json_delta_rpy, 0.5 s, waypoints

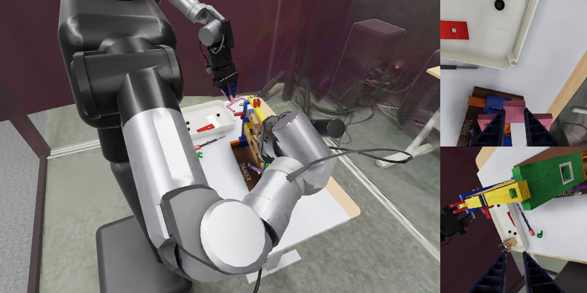R 295 -153 291, 22 72 -66, -36 -57 -74, 21. L 377 228 168, 16 -17 -97, 95 28 11, 23. Camera -19 -605 821, 26 64 -72, 92 -38 0

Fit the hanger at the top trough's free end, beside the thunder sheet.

{"right": {"position": {"x": -15.5, "y": 21.5, "z": -18.5}, "rotation": {"roll": 5.6, "pitch": 27.5, "yaw": -17.6}, "grip": 0.19}, "left": {"position": {"x": -37.9, "y": -30.1, "z": 40.6}, "rotation": {"roll": 2.4, "pitch": -3.4, "yaw": -34.1}, "grip": 0.00}}
